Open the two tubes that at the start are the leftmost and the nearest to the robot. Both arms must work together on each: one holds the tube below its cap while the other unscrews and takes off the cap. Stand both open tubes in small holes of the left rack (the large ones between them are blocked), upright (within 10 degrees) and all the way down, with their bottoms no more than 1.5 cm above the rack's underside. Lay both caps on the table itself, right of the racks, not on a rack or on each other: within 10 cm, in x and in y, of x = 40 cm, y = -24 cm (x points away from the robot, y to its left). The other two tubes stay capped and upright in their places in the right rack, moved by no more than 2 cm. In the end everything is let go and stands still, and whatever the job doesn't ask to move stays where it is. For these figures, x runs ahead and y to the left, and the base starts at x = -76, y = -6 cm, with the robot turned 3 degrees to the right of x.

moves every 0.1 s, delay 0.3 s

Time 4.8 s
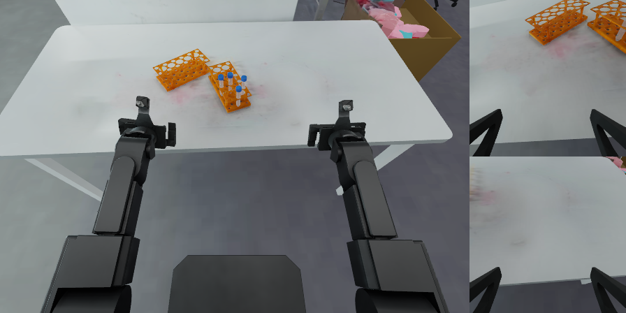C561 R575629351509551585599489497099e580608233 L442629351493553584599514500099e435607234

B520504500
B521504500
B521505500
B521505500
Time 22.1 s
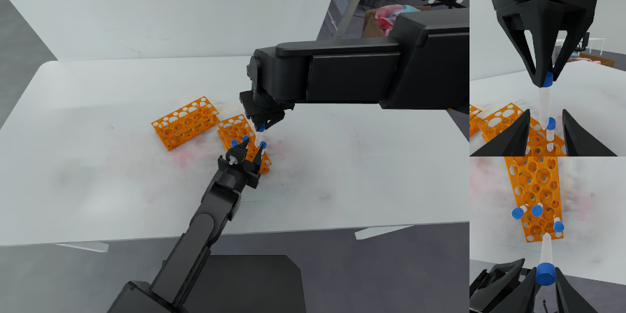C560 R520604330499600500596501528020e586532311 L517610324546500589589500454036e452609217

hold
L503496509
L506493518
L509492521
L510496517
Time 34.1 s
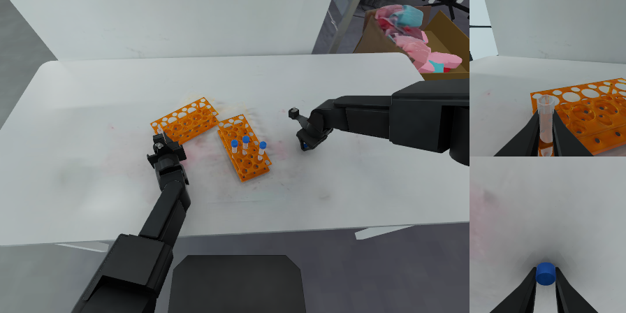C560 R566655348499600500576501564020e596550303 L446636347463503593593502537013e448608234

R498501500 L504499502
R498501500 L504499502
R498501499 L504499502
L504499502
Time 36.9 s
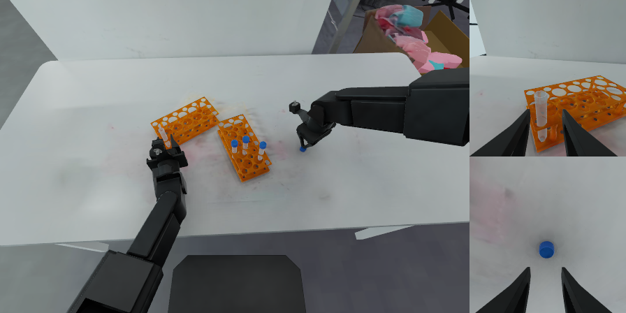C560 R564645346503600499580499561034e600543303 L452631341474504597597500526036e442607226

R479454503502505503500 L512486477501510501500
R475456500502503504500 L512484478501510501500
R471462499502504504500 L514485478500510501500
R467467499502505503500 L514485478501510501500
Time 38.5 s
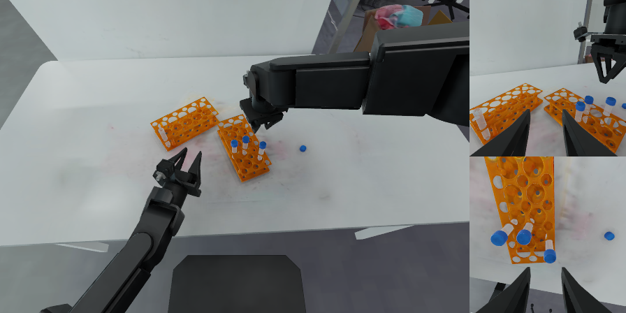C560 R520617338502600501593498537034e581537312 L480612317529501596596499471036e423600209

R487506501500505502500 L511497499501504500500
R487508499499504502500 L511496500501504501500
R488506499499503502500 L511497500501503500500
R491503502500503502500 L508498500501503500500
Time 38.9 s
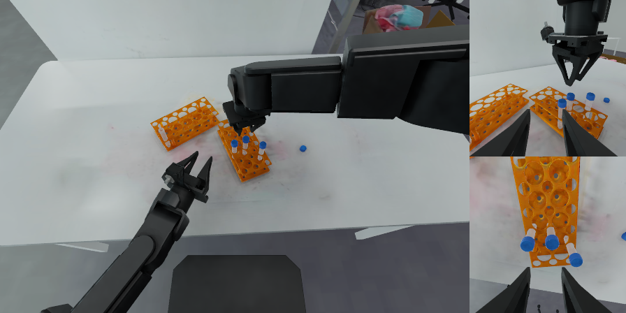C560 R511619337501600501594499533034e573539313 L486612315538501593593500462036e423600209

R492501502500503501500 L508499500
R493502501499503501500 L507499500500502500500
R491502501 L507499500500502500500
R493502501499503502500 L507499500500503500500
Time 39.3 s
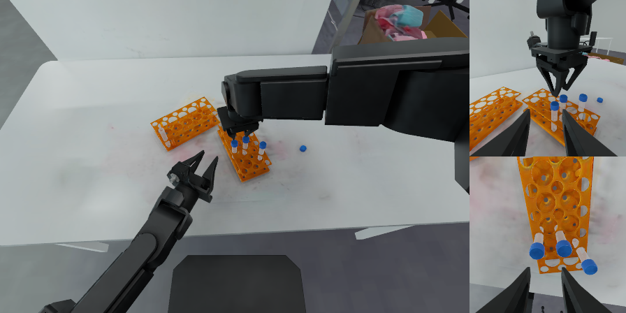C560 R507622336501600501595499530034e570543312 L490611315542500591591500458036e423600211

R494501501500503502500 L506500500
R496498501 L503501500
R497497501 L501502500
R497496502
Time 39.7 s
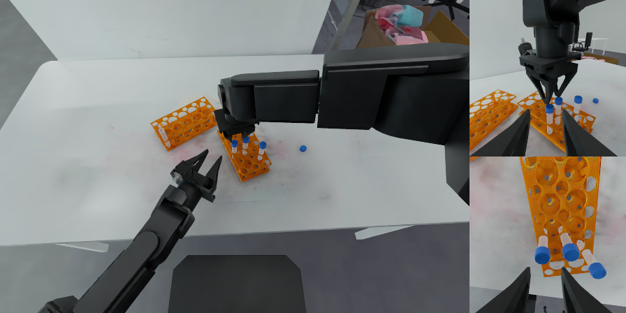C560 R505624335501600501596499529034e567544312 L492610315545500589589501455036e423600212

R497496502
R497496502
R497496502
R498497502
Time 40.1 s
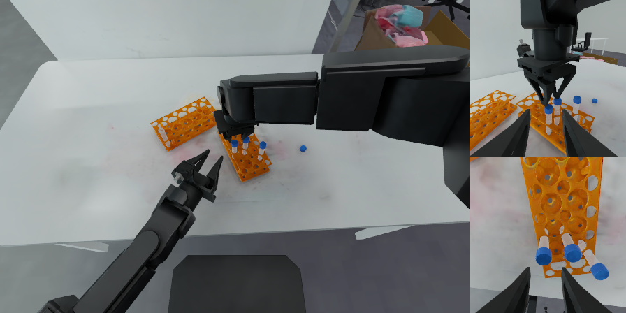C560 R505625335501600501596499529034e567545312 L493610315545500589589501455036e423600212

R499498501
hold
hold
hold
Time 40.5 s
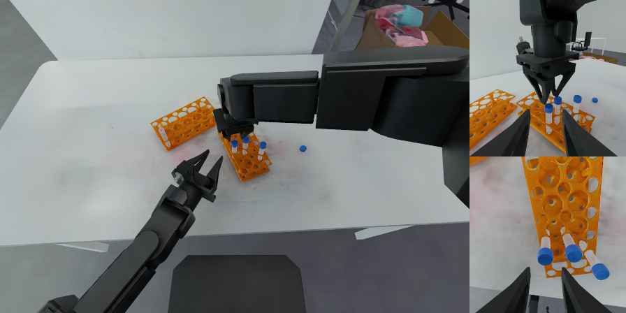C560 R504624336500600501596500528034e567545312 L493610315545500589589501455036e423600213

R500505499
R500510499
R501510497
R501510498
R501508500
R501509500
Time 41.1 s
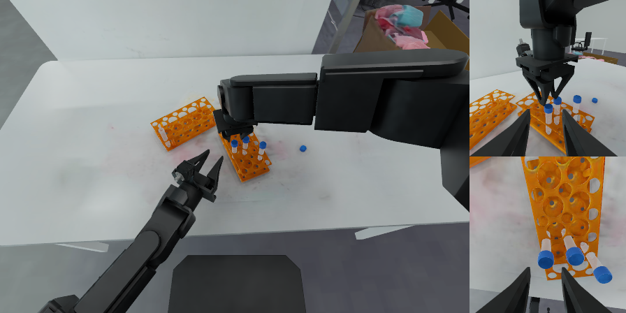C560 R504626335499600500596501527034e567546312 L493610315545500589589500455036e423601213

R501507499
R501507500
R501507501
R502509500
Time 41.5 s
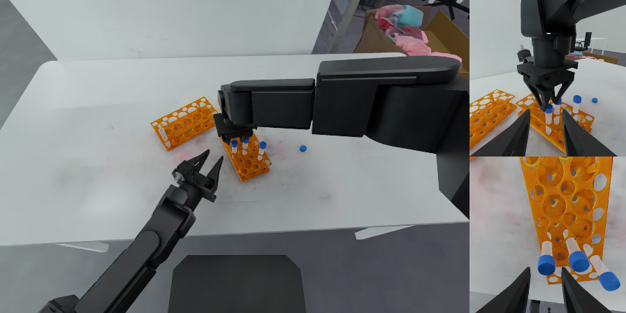C560 R504629335499600500596501526034e566548311 L493610315545500589589500455036e423601213

R502508499
R502505500
R501502500
R502502500
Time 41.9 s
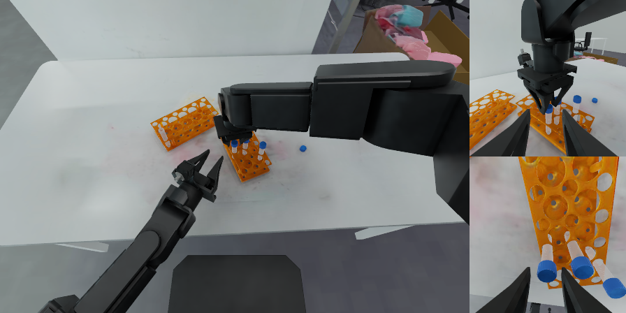C560 R504631335499600500596501526034e566550310 L493610315545500589589500455036e423601213

R502501500
R502501500
hold
hold
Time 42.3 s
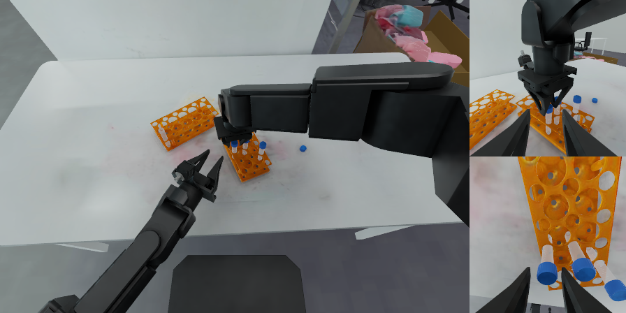C560 R504631335499600500596501526034e566550310 L493610315545500589589500455036e423601213

hold
R501501499500499499466
R501501500500499499466
R500500500500500500480
R500500500500500500480
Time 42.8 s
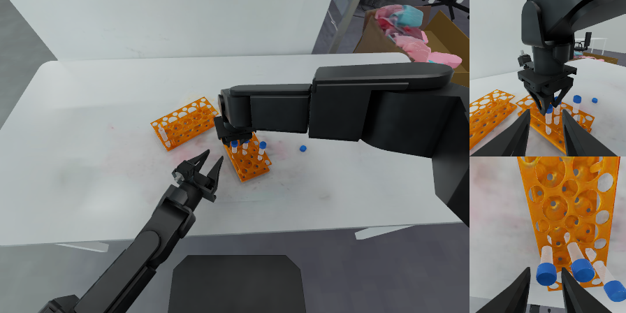C560 R504631335499600500596501527027e566550310 L493610315545500589589500455036e423601213

R501500499499500500480
R501498500
R500495501
R500490503
R500484505
R499478505 L501500503
R498472505 L503499506
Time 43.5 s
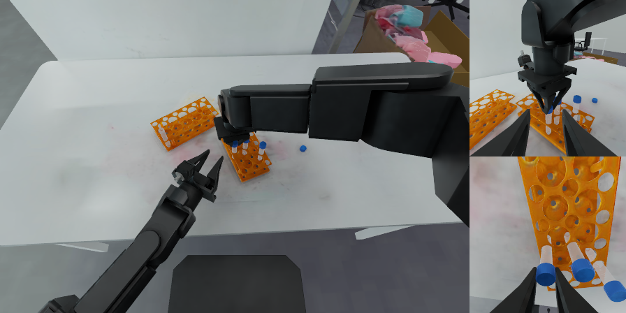C560 R504632335499600500596501527020e566550310 L493610315545500589589500455036e423601213

R498467504 L506499510
R499465504 L508499512
R501459505 L509500516
R502457505 L508501516
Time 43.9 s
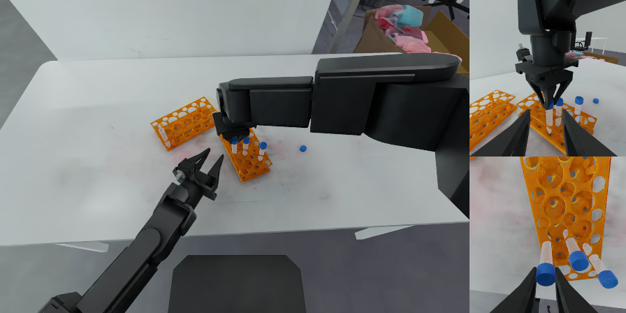C560 R504626335500600499596500527020e566546312 L493610316545500589589501455036e424601214

R501466505 L505501511
R500471505 L505502508
R501474503 L505502507
R501472505 L505500509
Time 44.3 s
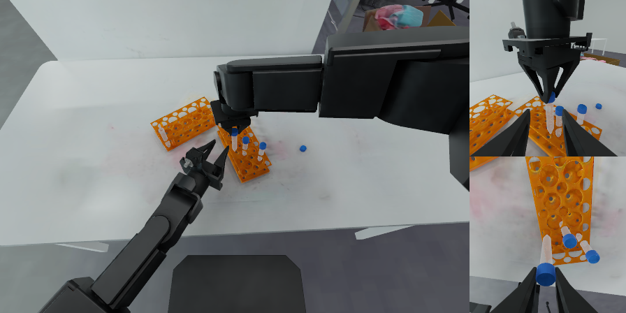C560 R504614335501600500596499528020e567539314 L496610323545500589589501455036e427603220

R501473506 L504499507
R501479505 L503501504
R501485503 L503501504
R502488504 L504501505
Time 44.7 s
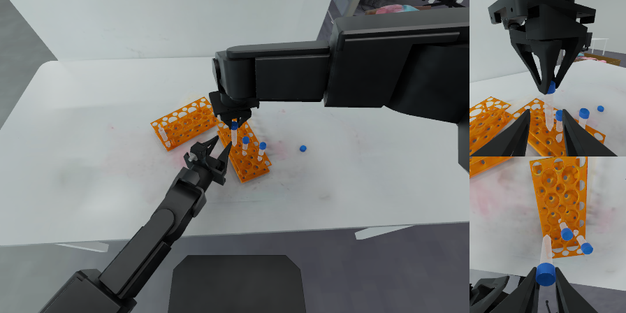C560 R504608335501600499596499528020e568535314 L498610326545500589589501455036e429604223

R502489504 L504499507
R502489504 L504499507
R502489504 L504500506
R501489504 L503501505
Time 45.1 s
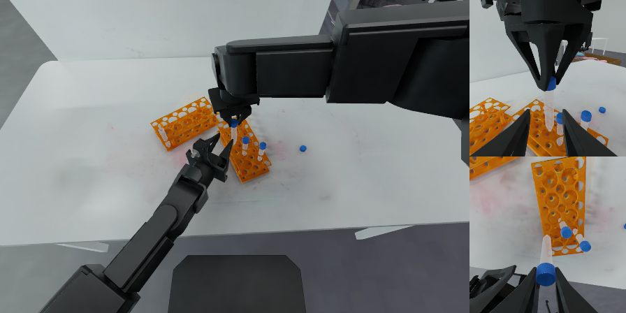C560 R503607335501600499596499528020e568533315 L499610328545500589589501455036e430604225

R501491504 L502501502
R500495502
hold
hold
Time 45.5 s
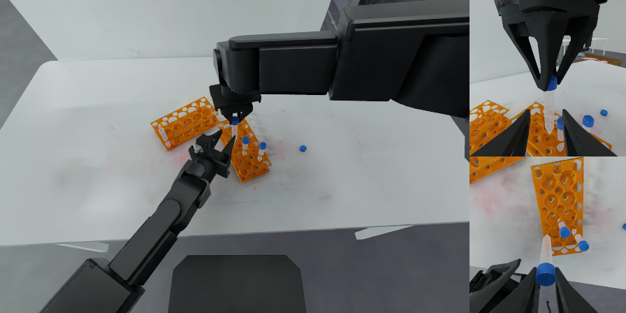C560 R504605336500600500596500527020e569533315 L500610330545500589589501455036e431604227

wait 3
L505498507
L511495515
L512493519
L510495517
L505501511
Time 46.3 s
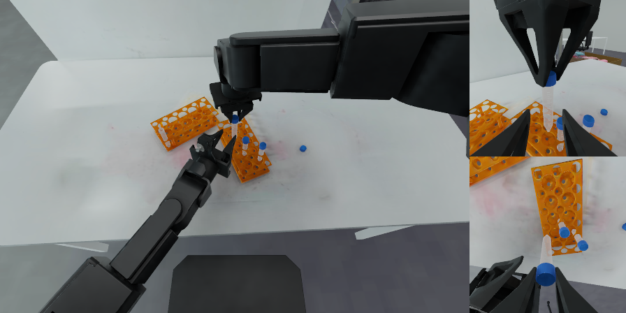C560 R504604336499600500596501527020e569532315 L502610332545501589589500455036e433605229

L504502508
L503500504500500500464
L501499502500500500464
L500499501500500500479
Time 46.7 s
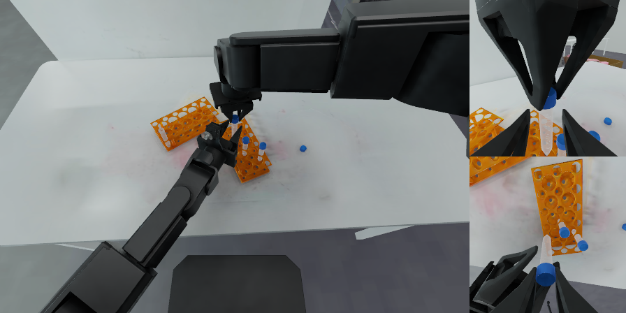C560 R504604336499600500596501527020e569532315 L504609338545500589589500455036e436605234

L500499500500500500488
L500499501500500500488
L500499500500500500488
R500500500501490500490
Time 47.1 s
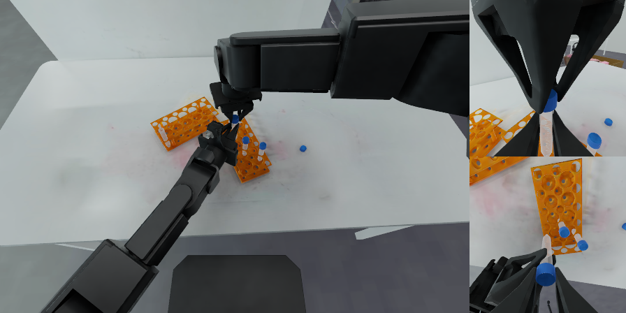C560 R504604336499600500596501527020e570531315 L505610338545500589589500455013e436605235

R500500500501480500490
R500499499501467499490
R500499499501458498490
R502499500501456498490e499473502
R501500500501456499490e495475502
R500499501501457499490
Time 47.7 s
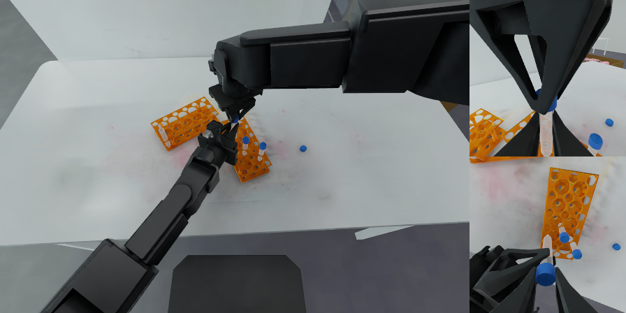C560 R504604336498600500575502567020e572526315 L505609338545500589589500455013e436605235

R500501501501457498490 L500502500
R500500501501468498490 L499503501
R497497502501479499490 L498503501
R496496502501481499490 L498501501
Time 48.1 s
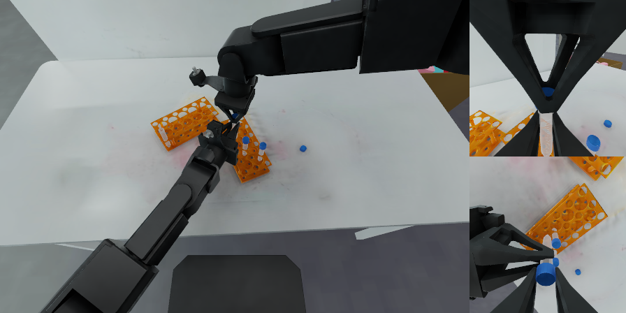C560 R505603336498600499517501599020e572518315 L506608338546500589589500454013e436605235

R498496504502482498490
R500498506502490498490 L499498501
R500498507502495498490
R500498503501494498490
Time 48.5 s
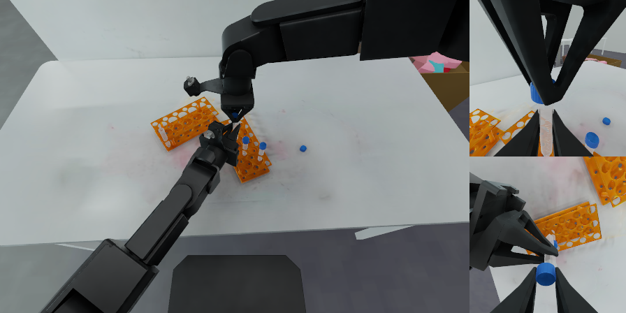C560 R504600335498600498489501599020e570515316 L506610338546501589589500454013e436605235

R500496504501493498490
R499495505502492498490
R499496506502493498490
R499499504501496499490
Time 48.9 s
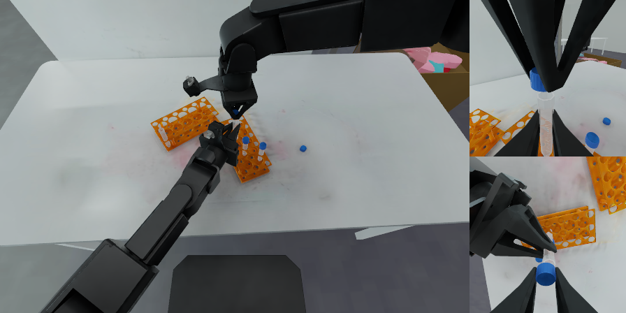C560 R504598335498600498479501598020e570513316 L506610338546501589589500454013e436605235

R499502504
R500503503
R500503503
R500503503
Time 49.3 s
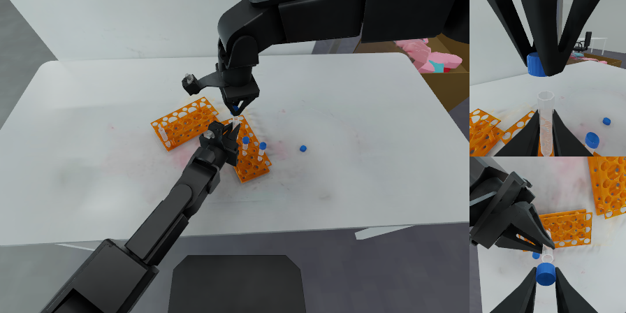C560 R504596335498600499471501596020e569511316 L506610338546501589589500454013e436605235

R500503503
R499503502
R499502501
hold
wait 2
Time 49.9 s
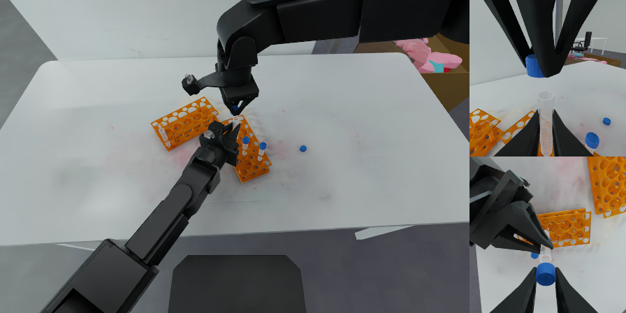C560 R504596336499600500471500596020e568511316 L506610338546501589589500454013e436605235

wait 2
R509500501500503500490 L495500502500497500490
R518500502500506500490 L490500505500494500490
R532501502499510500490 L485501507500492500490
R543502502499512500490 L481502508500490500490
R536501499498510500490 L483504507500492500490
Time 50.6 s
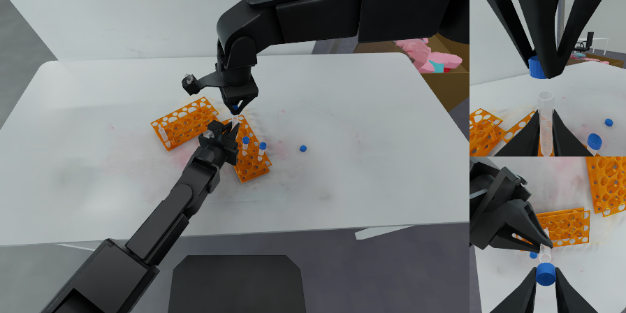C560 R505596337499600501473499596020e569511315 L504609339544500590590500456013e437605235

R533503497498510500490 L484506506499492500490
R533505498499511500490 L480508507498490500490
R540508498498512500490 L479507507499489500490
R529506496498508500490 L487508503499493501490
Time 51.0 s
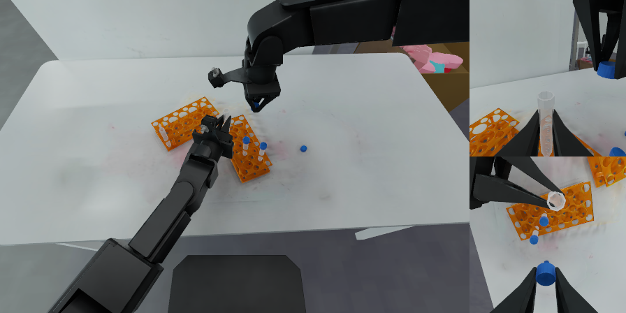C560 R519597341500600502490498599020e581511314 L498608343531498595595501469013e439606234

R525510495497508501490 L487509503498493500490
R527515494497510501490e526514491 L482507505498490500490
R537520494497514501490e532517488 L479507507498489500490
R527515494497509502490 L487506504499494500490
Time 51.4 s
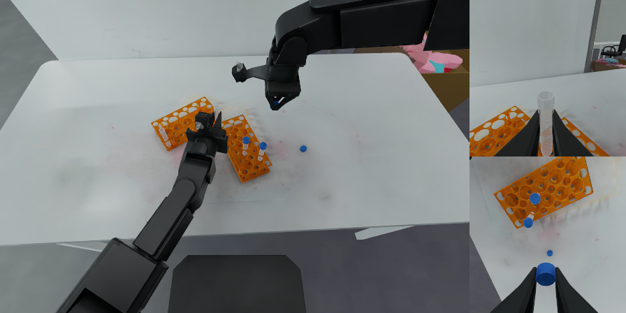C560 R530599343501600503503497600020e590512311 L492608346520498598598500480013e442607234

R521511496499507501490 L486507505499493501490
R523515500500510501490 L481506508499490501490
R533522498498513501490 L480504510499489500490
R527517496498510501490 L487502507499494500490
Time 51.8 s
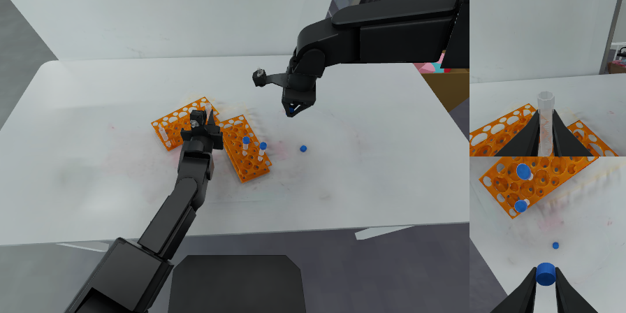C560 R541605344501600501517499599020e597515309 L486609348509499600600500491013e445607234

R527516500499510500490 L486503507500494500490
R530518502499512500490 L481504508500490501490
R539524501498515500490 L478505510499489501490
R531519498498511500490 L488504507499494500490
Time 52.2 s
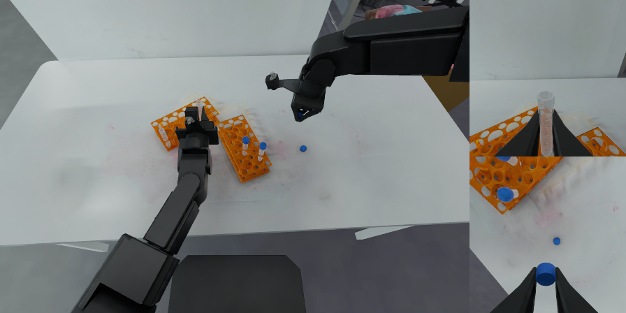C560 R548610344500600501529499596020e601519307 L480609351497499600600500503013e448608235

R529518499499511499490 L486504507499493500490
R529520501499512500490 L482505508499490501490
R537526499498514500490 L480505510500489500490
R531519497498512500490e514514490 L487505507500494500490e499497511
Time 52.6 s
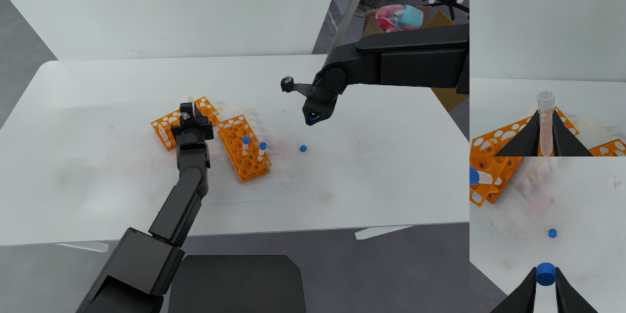C560 R558616346500600501542499591020e605522304 L473610354485499599599500515013e451608238

R527520498498511500490e511515491 L488510505499493500490e499497511
R524524500499513501490 L488512506499492502490
R527527502500515501490 L485515508498491501490
R521520499499511501490 L489512505498494500490
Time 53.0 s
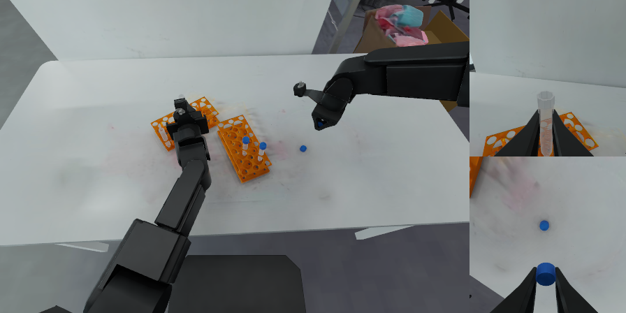C560 R567624347501600501553499585020e608527303 L467610357472498596596499528013e454607242

R515517499499509501490 L497513502498497500490
R510516501500509501490 L498513499
R508518499499509501490 L499515499e495498504
R503516497499507501490 L499512499e492498505
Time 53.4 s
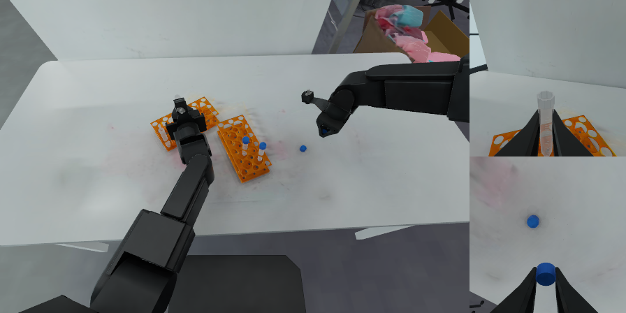C560 R574633348501600500564499577020e608533301 L463613359463498593593500537013e456606246

R498512499500505501490 L501507501500502502490
R496508499499504502490 L495507501
R497508499499504502490 L493508500
R499508500500504502490 L494507500
